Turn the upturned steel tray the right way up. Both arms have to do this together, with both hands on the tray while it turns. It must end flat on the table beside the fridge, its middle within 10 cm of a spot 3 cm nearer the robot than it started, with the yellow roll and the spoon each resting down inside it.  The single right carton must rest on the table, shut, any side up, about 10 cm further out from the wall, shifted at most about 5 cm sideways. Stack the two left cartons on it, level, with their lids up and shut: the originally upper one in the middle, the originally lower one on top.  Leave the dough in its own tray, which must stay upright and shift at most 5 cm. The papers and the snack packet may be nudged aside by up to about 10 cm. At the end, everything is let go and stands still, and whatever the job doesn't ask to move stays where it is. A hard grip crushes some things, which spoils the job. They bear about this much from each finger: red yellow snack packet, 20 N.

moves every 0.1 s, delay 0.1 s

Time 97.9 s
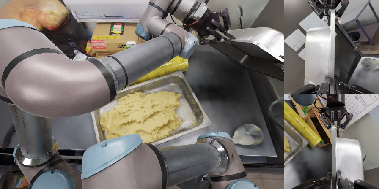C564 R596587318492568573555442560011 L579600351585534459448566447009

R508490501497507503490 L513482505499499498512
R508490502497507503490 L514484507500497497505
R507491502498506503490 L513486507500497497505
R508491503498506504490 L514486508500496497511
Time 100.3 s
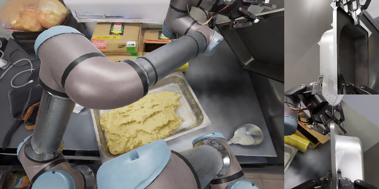C564 R609576324496571570581461545012 L602582361596516478474575439032

R511494502499505504490 L517492506500495496500
R510495502499504504490 L516493505500496496500
R509495501499504504490 L515493505500496496500
R509496501499503504490 L514494504500497496500
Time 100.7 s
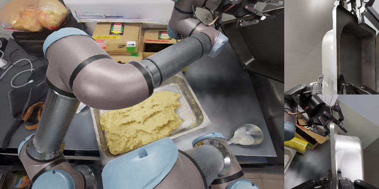C564 R612574325496571570584464542012 L606580362597512482479575438032

R507497501499503503490 L511495503500497497500
R506497500499503502490 L510496503500498498500
R506497500499503502490 L509496503500498498500
R506498500499502502490 L509497503
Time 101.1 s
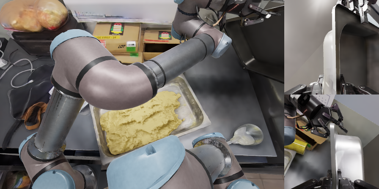C564 R613573325495572570586467540012 L609578363598510484482576438032

R506497500500502502490 L509497503500498498500
R505498500 L508497502
R505498500500502502490 L507497502
R504498500 L507497502500498499500
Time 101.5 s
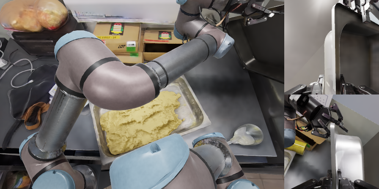C564 R615573325495572570587468538012 L611578363599508485484576437032

R504498500 L506498502
R504498500499502501490 L505498501500499499469
R504498500 L505499501500499500469
R504498500499502501490 L504499501500499500469
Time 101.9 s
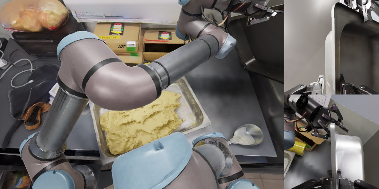C564 R616573326495572570588470537012 L612577364599508486485576437032

R503498500 L504500501
R503499500499502501490 L503499502500499500482
R503499500 L504499502500500500483
R504498500499502502490 L504499501500500500483
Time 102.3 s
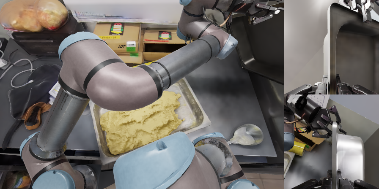C564 R616572326495572569588470536012 L613577363599508486485576437017

R504498500 L504499501500500500483
R504498499 L504499501
R503499499 L504500501
R503499499500502501490 L504500500
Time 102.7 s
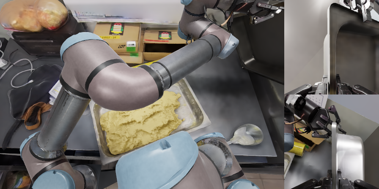C564 R617572326495572569589472535012 L614577364599508486485577437018

R503498499 L505500500
R503499500 L504500500
R502499500 L503501500
R502499500 L502501500
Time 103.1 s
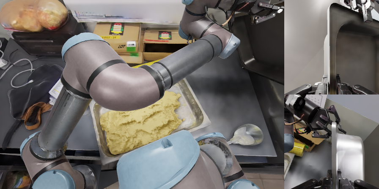C564 R618572326495572569590473534012 L615576364599507486486577437018

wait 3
R500493499 L500495500500501501490
R500488499500500501490 L500489499
R499485498 L500487499
R498482497500501501490 L499482498501501502490
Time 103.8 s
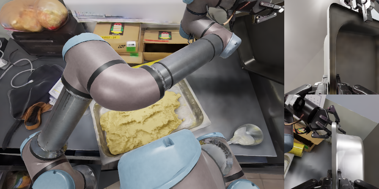C564 R618571326496572569590473534012 L616576363599508486485576437018

R498480497 L499479498
R497482496500502501490 L498478498
R494483495498504503490 L496476497502501503490
R490484494497506505490 L494475496503502504490
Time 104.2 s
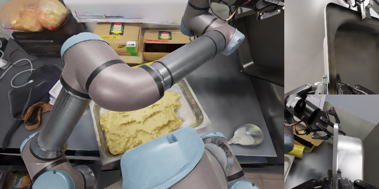C564 R618566325496572569591474533011 L616573363598510485483576437018

R489486494496506505490 L493478496503503505490
R486489492494509507490 L493479494504504507490
R484491490494511509490 L492479492504505508490
R485494490494510509490 L493481492504505508490
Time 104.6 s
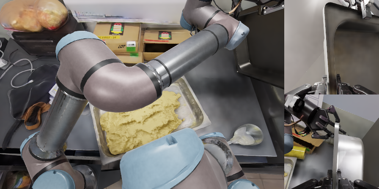C564 R616563324496574567594479528011 L616569362597515483478576439019

R487497486494512511490 L496484488505506509490
R489500483495512513490 L500487485505507511490
R491501484496511512490 L502489485505506510490
R493504482496511514490 L504492482505507511490
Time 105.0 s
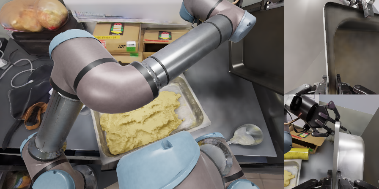C564 R613562321496577564597489520011 L615567359595524479468576443019

R493506481496512515490 L506494481505508511490
R494506483497510514490 L505495482505507510490
R493509484497510517490 L505499482505507512490
R493512485497510519490 L504502483506507513490
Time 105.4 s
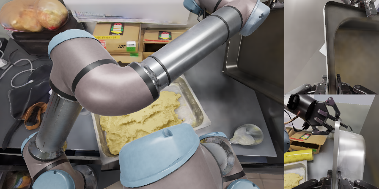C564 R611563317492578562599501511011 L617567355590534474457574447019

R493512488498508518490 L503502486505505512490
R497513491498508517490 L506504489505504511490
R500514493498507517490 L509506491504503509490
R502513495498506514490 L509505494503503507490
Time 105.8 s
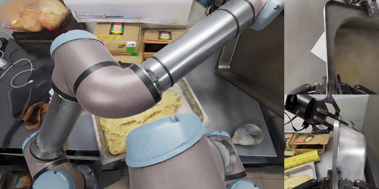C564 R610566314486577562599516503011 L618569352585544472447570452020

R505513497497505513490 L513508495502502504490
R506514498497505513490 L515509496
R506513499497504511490 L514507497502500500490
R507514499497504510490 L515508497
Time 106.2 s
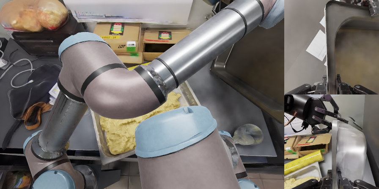C564 R611569313480577561596527498012 L621572351582549471443568454020

R508514498497504510490 L516508497
R507513498498504509490 L515507497501499498490
R508513498498504509490 L515507496501500497490
R508514497498505509490 L516508496501500497490
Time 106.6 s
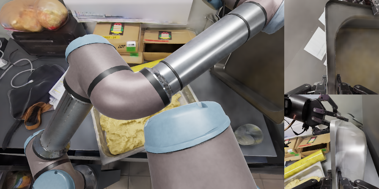C564 R613572313476576560594534494012 L625575351582549472443569455020

R507513498498504508490 L514507496501500497490
R507514497499505509490 L514509496501500497490
R507515497499505509490 L514511496501500497490
R506514497499504508490 L513511496501501497490
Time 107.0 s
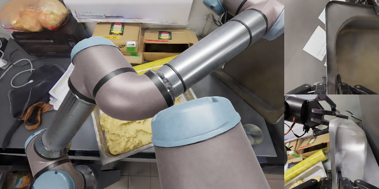C564 R615575312473575560591540490012 L629577350583548473445570455020

R506514497499504508490 L513513496
R506515497499504508490 L513514496
R505514498499504507490 L512513496
R505516498499504508490 L511515497501501499490
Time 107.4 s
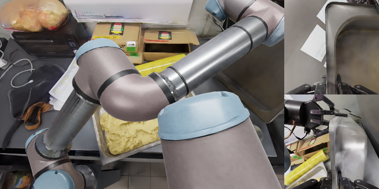C564 R617578312471574561588545487012 L632579349584546472446572456021

R506518498500505509490 L510516497501502500490
R505515499500504508490 L508514498
R505516499500504508490 L509515498
R504516499500503508490 L509516498501502500490
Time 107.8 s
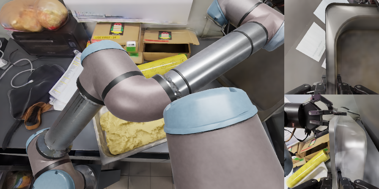C564 R618581311468572561584551484012 L635583348584546472446572457022

R503514499500503507490 L509515498
R503515499500503507490 L510516498502502500490
R503516500500503507490 L511517498
R503515500500503507490 L510516498502502501490
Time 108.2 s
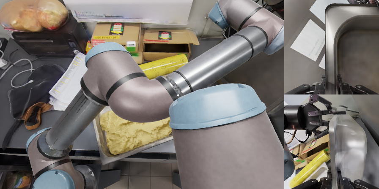C564 R620585311466570562580556481011 L637587347584547471445572458023

R503516500500503507490 L510517498
R503517499501503507490 L510519497501503501490
R502516499501503506490 L508517498
R502517499501503506490 L508519497501503501490
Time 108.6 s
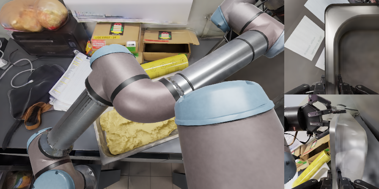C564 R621589311463568564577561479011 L640591346583548470444573460024

R501518499501503507490 L508520497502503502490
R501517499501503506490 L507519497502502502490
R501518498502503506490 L507520497502503502490
R500519498502504506490 L507521496502503502490
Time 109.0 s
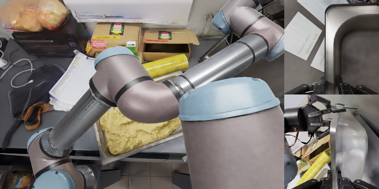C564 R621593311462566565573564478011 L641595346582549469442573462026

R500517498502503506490 L506520497502503502490
R499519498503503506490 L505521496502503502490
R499520497504503506490 L504522496502503502490
R499519497504503506490 L503520496502503502490
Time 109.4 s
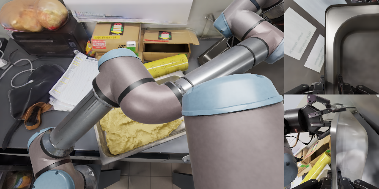C564 R622597310461562567569569477011 L643600344580550467440572465027

R498520497504503506490 L503521496502503502490
R498521496504503506490 L502522495503503502490
R498519497504503505490 L502520496503503502490
R497519496505503505490 L502521495503503502490
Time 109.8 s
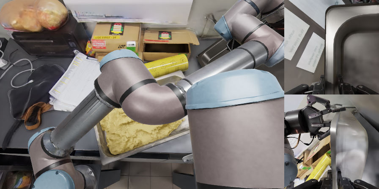C564 R622602309460559570565572477011 L644604343579552466439572468027

R497520496505502505490 L501521495503503502490
R497518496505502504490 L501519495503503502490
R498519495505502504490 L501520494503503502490
R498520494505502505490 L501521494503503503490
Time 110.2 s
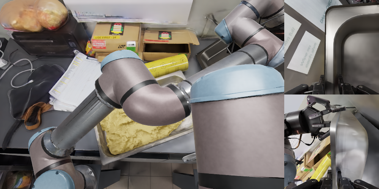C564 R621607308459554574562576479011 L645608341577554466437572472028

R498518495504502504490 L501520494503503503490
R499519494505502504490 L501520494503503503490
R499519494505502504490 L502521493503503503490
R499518494504501504490 L502519494502503503490
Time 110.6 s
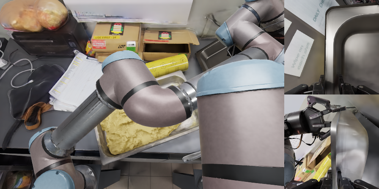C564 R621611307459550576559579481011 L645613340575556465435571475028

R499519494504501504490 L502520493502503503490
R499519493504501504490 L502521493503503503490
R499518494504501504490 L501520493503502503490
R499519493504501504490 L501520493503502503490
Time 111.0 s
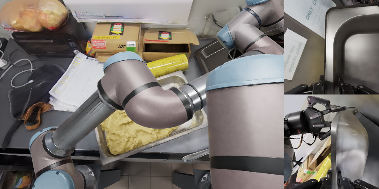C564 R621616305458546579556581483011 L646617338573559464432571479029

R499520493505501504490 L501521493503502503490
R499517493504501503490 L501518494503502503490
R499518493505501503490 L501519494503502503490
R499518493504500503490 L500518494503502503490
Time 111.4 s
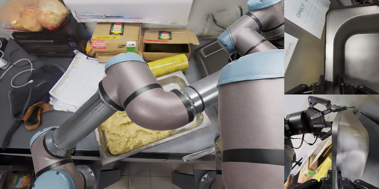C564 R622620304458542581553583485011 L646621336571561464431570482029

R499518494504500503490 L500518494503502502490
R499518494504500503490 L500518495502502502490
R499517494504500503490 L500516495502502502490
R499516494504500503490 L500515495502502502490
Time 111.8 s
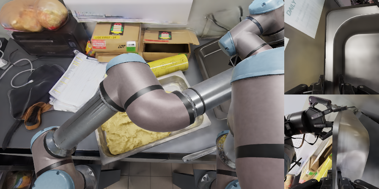C564 R622625302457538582551585488011 L647625334569563465429569484030

R499514495503500503490 L500514496502502502490
R499513495503500502490 L500513496502501502490
R499512496502500502490 L500512496502501502490
R499511496502500502490 L500512497
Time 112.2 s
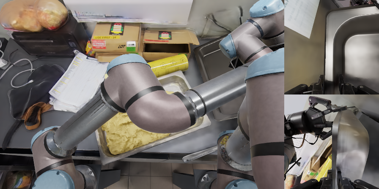C564 R622628301457535583549586490011 L647628333567565465428568487030

R499510497 L500511497502501502490
R499509497502500501490 L500509498
R499508497 L500508498
R499507497502500501490 L499507498
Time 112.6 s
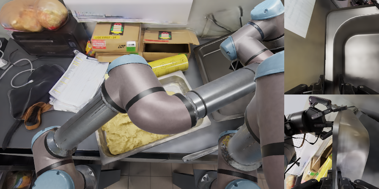C564 R622631300457533584548587491011 L647630332566566465427567488030

R499507498 L499507499
R498506498 L499507499501501501490
R498505498 L499506499
R499505498501500501490 L499506499
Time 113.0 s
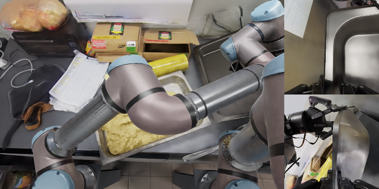C564 R622632300457531584548587492011 L647632331566567465426567489030

R499505498 L500505499
R499505498 L500505499
R499504498501499501490 L500505500
R499504499 L499505500
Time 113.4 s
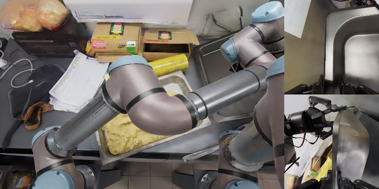C564 R622633299457531585547588492011 L648633331565567465426567490030

R498504499 L499505500501500501490
R498504499502499501490 L499505500
R498504499 L499505499
R498504498 L499505499
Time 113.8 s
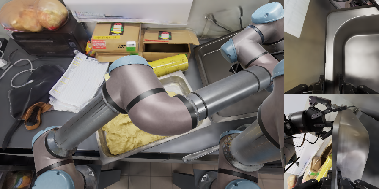C564 R622634299456530585547588493011 L648633330565567465426566490030

R498504498 L499505499
R499503499 L499504500501501501490
R499503499 L499503500
R499502499 L499503501
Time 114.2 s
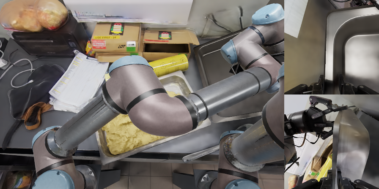C564 R622635299456529585547588494011 L648634330565568465426566490030

L499502501
hold
hold
hold
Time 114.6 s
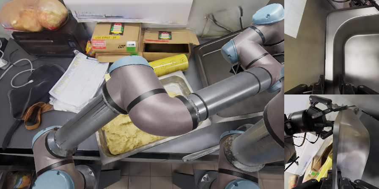C564 R622636298456529585546588494011 L648635330564569465425566492030

hold
L500501501500499500514
L500501501500499500506
L500501501500499500506
